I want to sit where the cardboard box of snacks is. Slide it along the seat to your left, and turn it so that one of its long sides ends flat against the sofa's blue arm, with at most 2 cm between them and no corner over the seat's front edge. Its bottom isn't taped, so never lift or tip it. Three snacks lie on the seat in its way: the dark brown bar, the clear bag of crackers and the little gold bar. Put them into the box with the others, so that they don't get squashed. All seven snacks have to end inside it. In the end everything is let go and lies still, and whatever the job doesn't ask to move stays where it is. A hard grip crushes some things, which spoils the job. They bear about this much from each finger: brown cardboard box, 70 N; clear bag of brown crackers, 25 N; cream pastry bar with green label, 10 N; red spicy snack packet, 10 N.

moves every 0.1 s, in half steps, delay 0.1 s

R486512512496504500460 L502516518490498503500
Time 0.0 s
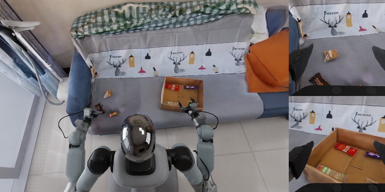C563 R568764375471522593596500529093e583780222 L403770373524527593597498475092e384768218

R475522525494510499460 L502534536479496504500
R446534544490514499467e529510544 L506552563469496506500e396476604
R431546556486518498486e534522571 L506572583459494509500e351424647
R412556562484518498500 L506584595450496512500
R409556567484520500500 L504594599446494512500
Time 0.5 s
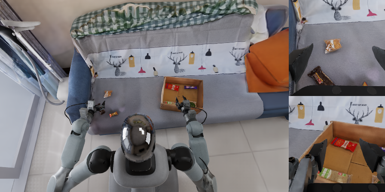C563 R559775387489533594599500512052e587784236 L406784389519555581598495480092e365759242

R407560569482518502500e559510662 L494594600446492513500e427360733
R413566570482520502500e521522674 L490598601442490515500e466350742
R424556561486518500500 L477598602440488517500e496338743
R433546552488514503500 L456602609435486522500e521310756
R451536540490510503500e463520586 L432592607438484527500e538292747
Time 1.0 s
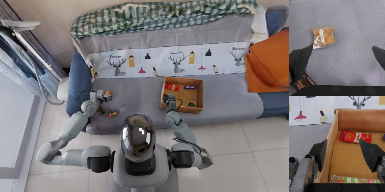C563 R541789402504545589600503493052e589790268 L417800404521575563597489480092e354741280

R466526532492508501500e480506568 L410580606442482531500e554278736
R477520523496508501500 L387556601449482536500e561278707
R479516520496506501500 L367532596459480539500e569284678
R489510509e503494527 L355504583473480537500e557318626
R496502503e518488516 L361482567486482531500e541362576
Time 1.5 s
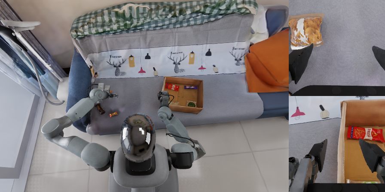C563 R534793407508550586599505488052e583793280 L419815413516590540598490483092e359725307

L396474546496486520500e522420531
L458488515499494508500
L499504496
hold
hold
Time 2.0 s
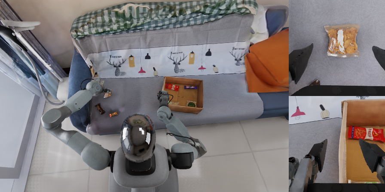C563 R535793408509550586599504488052e584792284 L406811419505592539599499490092e363711315

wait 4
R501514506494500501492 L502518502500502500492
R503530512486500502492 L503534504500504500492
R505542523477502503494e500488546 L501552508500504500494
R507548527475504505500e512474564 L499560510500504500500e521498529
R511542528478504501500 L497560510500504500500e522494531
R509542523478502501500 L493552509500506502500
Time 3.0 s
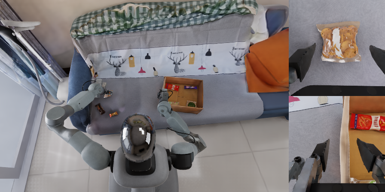C563 R535804412508565575599505486045e585789292 L408823420508592538599498485085e366712319

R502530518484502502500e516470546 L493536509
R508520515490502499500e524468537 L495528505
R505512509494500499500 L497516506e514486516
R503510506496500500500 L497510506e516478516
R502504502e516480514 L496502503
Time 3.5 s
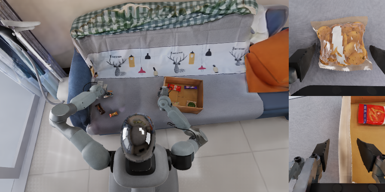C563 R536809415508572569599504484045e587784300 L408830421508592538599498483085e369712323

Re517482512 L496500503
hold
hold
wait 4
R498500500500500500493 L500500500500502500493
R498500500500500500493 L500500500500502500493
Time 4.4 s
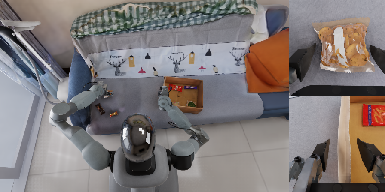C563 R536809415508572568599504484043e589782301 L408829422508592538599498483084e370711324

R498500500500500500486 L498500500500500502486
R500500500500500500486 L498500500500500502486
R500500500500500500486 L500500500500500500486
R500500500500500500486 L502500500500502500486
R500500500500500500486 L500500500500500500486
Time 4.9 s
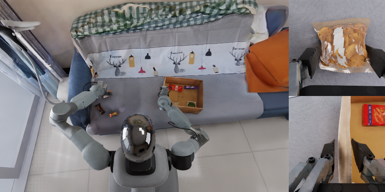C563 R536809415508572568599504484022e589782301 L407830422508592538599499483064e370711324

R500500500500500500487 L498500500500500500486
R500498500500500500490 L500500500500500500486
R500500500500500500492 L500500500500500500486
R500500500500500500493 L498500500500500500493
R500498502500500500495 L500500500500500500493
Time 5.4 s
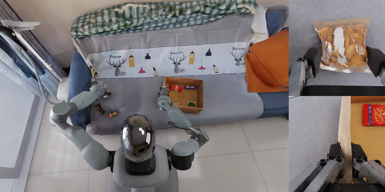C563 R536809415508573568599504484011e589782301 L407830422508592538599499483061e370710324

R500498502500500500495 L500500500500500500493
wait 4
R491500493500496500490 L500486500
R482500486500490500490 L500472500
R467498472500482500490e542466499 L500448502500502500490
R462498463500478500490e554454501 L502434500e497454488
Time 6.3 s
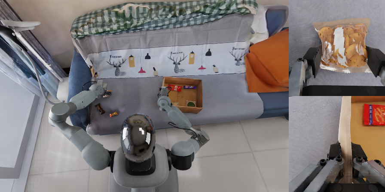C563 R532809412503573568599504490011e592780300 L407825421507593537598499482061e369707322

R451496454500472500490 L504422502502504498490e498446486
R442496447500466500490 L504422500
R443498443500464500490e550454488 L504422499500504500490
R449500443500466500490e553444492 L502420500
R452498446500466500490 L512418501502504498490e510440485
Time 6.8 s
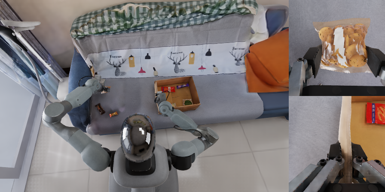C563 R520809400485573567598504518011e603770298 L407805422508592537598499480061e369696318

R452498446500464500490 L518420500502506498490e525418493
R456498448500466500490e539446493 L535430496500510500490
R462498449500466500490e540440499 L547440494500512502490
R464496451502466500490 L568462490500514500490e539446511
R468500452500466500490 L576476489500514500490e540454515
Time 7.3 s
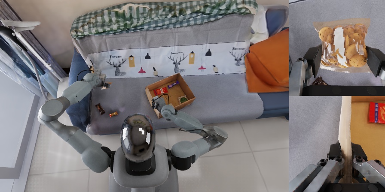C563 R509809387465573559588504547011e612758297 L417789421512592537596499471061e375682318

R469500454500466500490e526448499 L578492487500514500490
R471498456500466500490e526442505 L582498490500514500490
R475498459500466500490 L584500488500514500490e545474526
R477500461500466500490 L586500488500514500490e553468525
R480500465500466500490 L580500488500514500490
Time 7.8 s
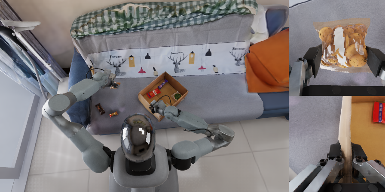C563 R501809376448573545569504572011e618747297 L436788419516592536592499460061e385675323

R484500470500468500490e511456511 L580502490500514500490
R485500474500468500490e508454517 L584502488498514500490e553478525
R487500476500466500490 L586500488498514500490e562474524
R488500480500468500490 L580498492500512500490
R490500485500468500490 L578500491502512500490
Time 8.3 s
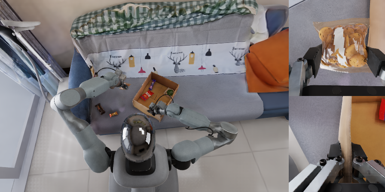C563 R497809369437573528544504590011e619740300 L456788416520592533587499450061e398670328

R488500486500466500490 L582500490500514500490
R487500488498466502490e492476533 L584502488500514500490e562484520
R489500493498468502490e487476537 L584504492500512498490e564486518
R492500497500468500490 L579506494500512500490
R492500501500472500490 L571520495500512500490
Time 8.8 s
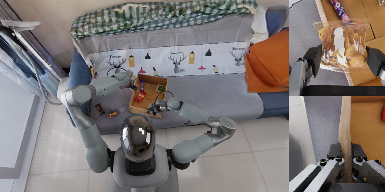C563 R494809365432573507515504599011e617736306 L476789414524592530580499440061e410669334

R492500501500474500490 L571536493500512500490
R494500503500478500490 L551556494500508500490
R494500503500482502490 L537568496500506500490
R496500503500486502490 L516576498e500558534
R496500501500490500490 L506580501e490564533
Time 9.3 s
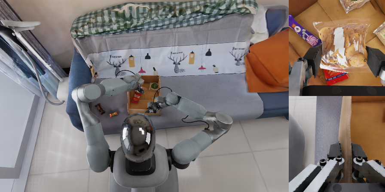C563 R493809366432573495496504600011e613735313 L488803412525592529576499435061e417676341

R496498501500492500490 L504574500
R496498500500492502490 L502566502
L502552502
Re497490506 L500546500e488544515
Re499488506 L502530502e485538510
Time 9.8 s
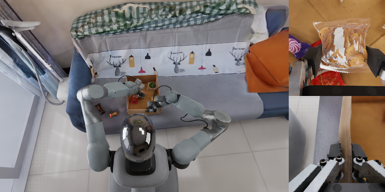C563 R492809366432573492492504600011e612735315 L488818412525592529576499435061e417688346

L502522500
L501508504
L500506502
L500504500
L500504500
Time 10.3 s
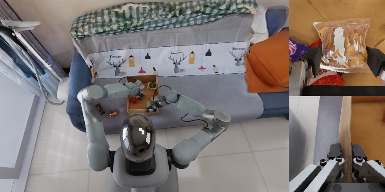C563 R492809366432573492492504600011e612734316 L488821413526592528576499435061e416692347

L500504500
L500504500
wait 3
L500504498
R498498500500500500540 L500496498500500500514
R498498500500500500540 L500490498500500500514
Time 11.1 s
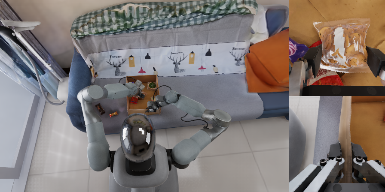C563 R492808366431572491492504600015e612733315 L488821413526592529576499435062e415691347

R514488502500500498540 L500470498500498500511
R528478505500502498540 L500452500500494500500
R545452510500502498540 L502414502502490498500e473460476
R555438509500502498534 L500386498500486498500e468448468
R572436523502502498519 L473376491500474498500
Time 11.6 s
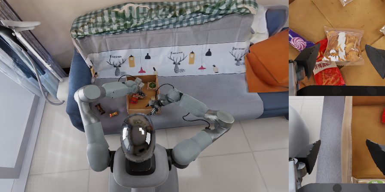C563 R498800366432572490491505599085e615730312 L487806413523592530581499441073e411684342

R585446529502502500508 L446382479502464498500
R597472546 L404430462500456500500
R602492555504504500500 L385468454500452500500
R602506557e511508477 L368498445498450502500e395514449
R604512557502506500500e506512483 L372500446498452500500e386538448
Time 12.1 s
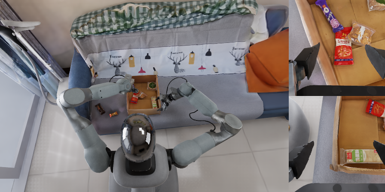C563 R520792374431572491489502599092e619726306 L461789406508592539598500478073e394674329

R602516559502506502500 L376502444499452496500
R601520561 L378500447498452498500
R574538574 L373500448498450500500e405556434
R544554584500506500500 L371500450498450500500e400578431
R504570579 L377504451500450498500
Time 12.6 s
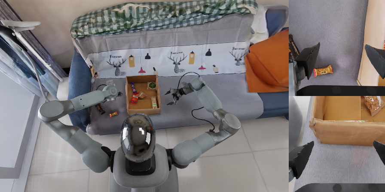C563 R537798390429570493490500600092e616729310 L427790393491592537597500524073e371685313

R485576575 L379500453500452498500
R471574569 L383524453500456498500e438568428
R474570567 L388544460500460498500e446582435
R481560558 L424568466498474498500
R484552548 L450572482500486500500
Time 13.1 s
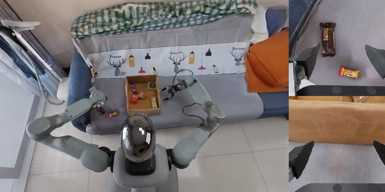C563 R529813406429570493491500600092e603736325 L399798384479592532582499557073e356700299

R494540535 L471566488500494500500
R499532526 L481554490e493534495
R504524517 L490536497e493532495
R503520512 L494530497
R505514505 L498514502
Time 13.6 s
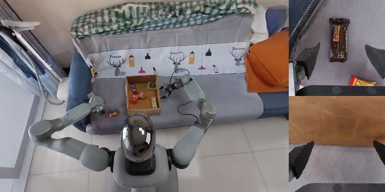C563 R527819412429570494492500600092e596739331 L394811381478592532581499559073e354707297

R506510501e497492506
R508508499e500490504 L500498504
R510506503 L500498504
R508504503
R508504503
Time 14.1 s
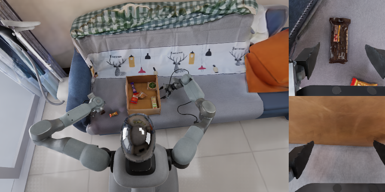C563 R527819412429570493491501600092e595739332 L394811382478592532581499559073e354707297

R506504501
R504504500
R502504500
hold
hold
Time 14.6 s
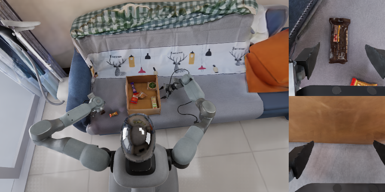C563 R528820412429571494492501600092e595739332 L394811382478592532581499559073e355707298

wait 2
L498516502500500500495
L496532503500502500495
L492554501
L490564503498502500500
L488562501498504502500e501532510
L488556501e501534508
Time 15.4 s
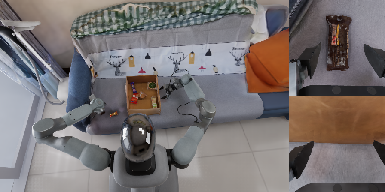C563 R527820412429571494492501600092e595739332 L393823384479592533582499557068e356710300

L492542499
L494530501
L498518502
L498514498500502500500
L498508498
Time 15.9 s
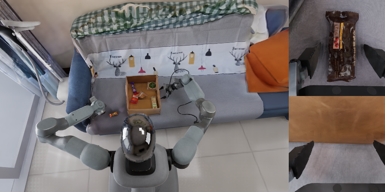C563 R527820412429571494492501600092e595739332 L392829384479592533583498556068e356714302

L497506496
L499504496
L499502496
L499502496
hold
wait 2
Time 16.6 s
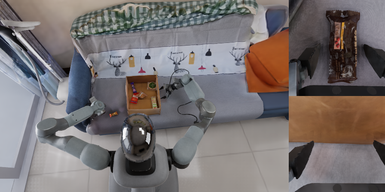C563 R527820412429571494492501600092e595739332 L391830384479592533583499556068e356714302

hold
L500500500500500500460
L500500500500500500460
L500500500500500500460
L500502498500500500460
L500502498500500500460
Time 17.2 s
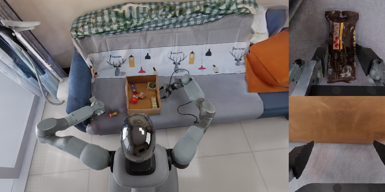C563 R527820412429571494492501600092e595739332 L391830384479592533583498556042e356714301

L500502498500500500460
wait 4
L500476498500502500490
L500450498500506500490
L503404508502510500490
L506374513502514500490
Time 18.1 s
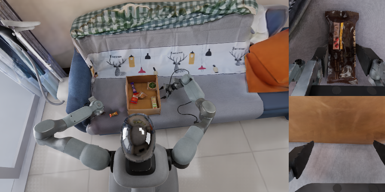C563 R527820412429571494492501600092e595739332 L391822382480592532585500553042e354713296

L514352516504518499490e480500437
L519348512504520497490e483506443
L563374516507534495490
L602400519506546497490
L635446513505554495490
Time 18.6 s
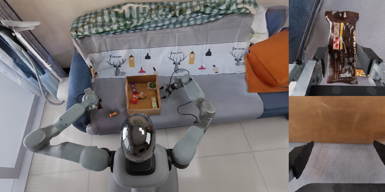C563 R527820412429571494492501600092e595739332 L401792384491593537596498529042e352711289

L647472516505554495490
L650492512500554496490
L649492514503554494490e529504574
L645492514503554494490e533510575
L647492514501552494490
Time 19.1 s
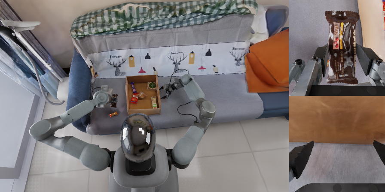C563 R527820412429571494492501600092e595739332 L439789386514592537598493481042e359706305

L649490516501552494490
L645492516501552494490
L639494515499552496490e600378585
L635494519500552498490e621380581
L616530524502544500490
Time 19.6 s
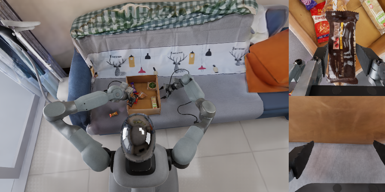C563 R527820412429571494492501600092e595739332 L478789387535591522577486437042e376696325

L604566521500538500490
L563598512498522498490
L529604512500508498490e543540542
L503596506e535524528
L504578502
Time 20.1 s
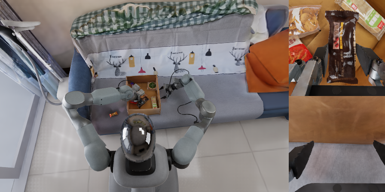C563 R527820412429571494492501600092e595739332 L491812388538591515564485425042e393697339

L503548508
L503532504
L505512509e527480509
L505506507e531468508
L503496508
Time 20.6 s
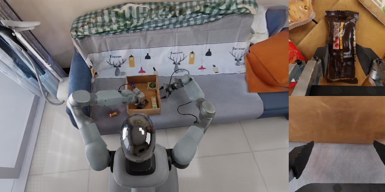C563 R527820412429571494492501600092e595739332 L491821389538591515564486425042e397699342

L503496506
L503496506
L503496506
L503496506
L503496506
L503496504
L502496502
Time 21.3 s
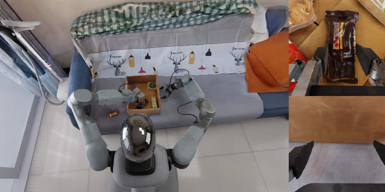C563 R527820412429571494492501600092e595739332 L491821389538591515564486425042e399697343

L502496502
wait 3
L502496500500500500514
L502494500500500500514
L500470498500502500513
L498448498500502500506e506448487
L500408498500504498500e501424472
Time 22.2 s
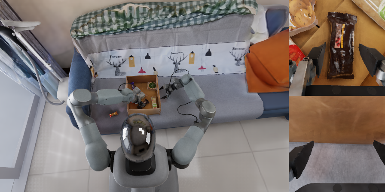C563 R527820412429571494492501600092e595739332 L492815390539591516564486424055e398692340

L496388498
L463384489501510504500
L430392479501514506500
L391436470501516508500
L369476464501518510500e437462424
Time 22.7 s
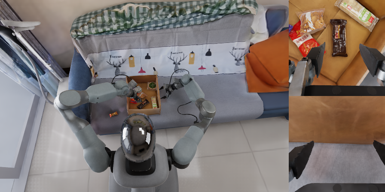C563 R527820412429571494492501600092e595739332 L479789387537592513556489418055e390676327

L356502456499518512500e443470424
L358500458501518512500
L358504458501518512500
L362506459503518510500
L372526462503516510500
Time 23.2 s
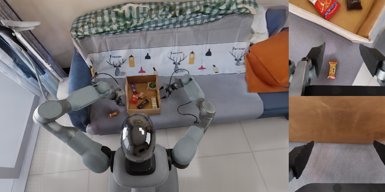C563 R527820412429571494492501600092e595739332 L443789377529595509541496409055e375672310

L378548461501514508500e470500450
L413570467499508506500e488504482
L438580478500502504500
L468570484
L477558489
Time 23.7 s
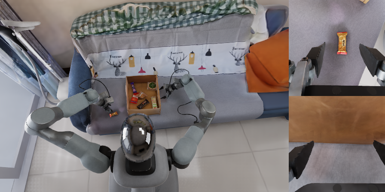C563 R527820412429571494492501600092e595739332 L423805371525596508535499406055e369675303

L486542496e505508521
L488536497e508504519
L492520497
L496508498
hold
